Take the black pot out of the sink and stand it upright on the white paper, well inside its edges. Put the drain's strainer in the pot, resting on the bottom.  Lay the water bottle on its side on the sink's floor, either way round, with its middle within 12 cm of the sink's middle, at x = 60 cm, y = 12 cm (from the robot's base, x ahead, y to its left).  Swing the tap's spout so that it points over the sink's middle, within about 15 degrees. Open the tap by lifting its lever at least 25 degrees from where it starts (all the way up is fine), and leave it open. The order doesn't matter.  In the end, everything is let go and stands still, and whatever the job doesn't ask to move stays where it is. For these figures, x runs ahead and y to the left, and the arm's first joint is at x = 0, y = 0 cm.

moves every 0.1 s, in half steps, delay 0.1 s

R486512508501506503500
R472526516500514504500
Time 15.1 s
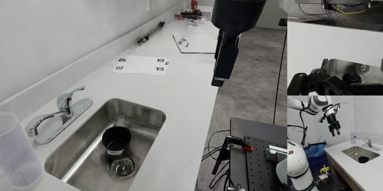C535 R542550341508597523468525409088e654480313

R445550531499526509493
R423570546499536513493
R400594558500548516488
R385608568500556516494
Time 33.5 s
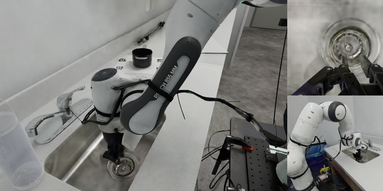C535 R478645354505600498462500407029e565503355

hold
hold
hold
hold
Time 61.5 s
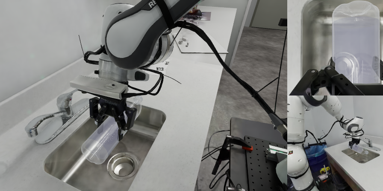C535 R475603342487594468409501541065e585483341

R502496501
R502496501
R502496501
R502496501
R502496501
R500516500
R499536502
R496574502
R496612502
R497644501
R498660499
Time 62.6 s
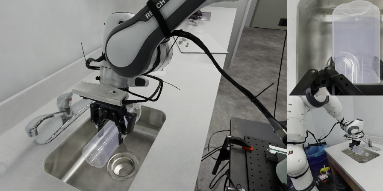C535 R475612342486594469409500541065e580486343

R498662496
R498656496
R493628496
R490604497
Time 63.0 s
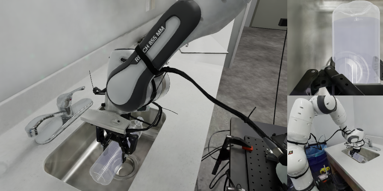C535 R476634342487594469409501541065e570494346

R486574497
R488554497
R489542496
R492538498
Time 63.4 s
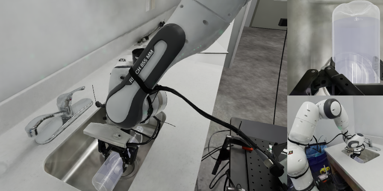C535 R476643342487594469409501541065e565500348

R495530497
R498524496
R498520496
R500516496
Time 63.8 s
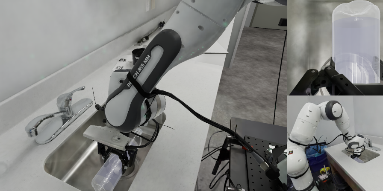C535 R475645342487594469409501541065e563502348

R500512496
R502512497
R504510498
R504510498
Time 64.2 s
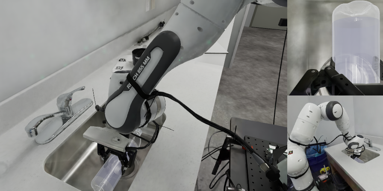C535 R474646342486594469409500541065e563502348

R503506499
R503506499
R503506499
R503504499
R504504500
R504504500
R504504500
R504504500
R504504500
R504504500
R504504500
R504502500500500500523
R504502500500500500523
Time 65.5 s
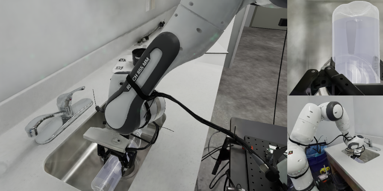C535 R474647342486594469409500541065e563503349

R504500500500500500523
R502498501500500500516
R500474500500500500508
R500452500
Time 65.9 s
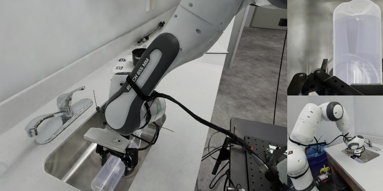C535 R475647342486594469409500542088e563502349

R500412500
R503372499
R506346501503496499500
R513334505505494499500
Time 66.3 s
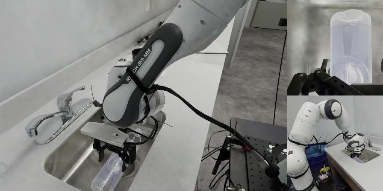C535 R472639342485593468409499541088e566499348

R518358513513486501494
R522386517520480502494
R521424524528468504488
R517452526533460507492
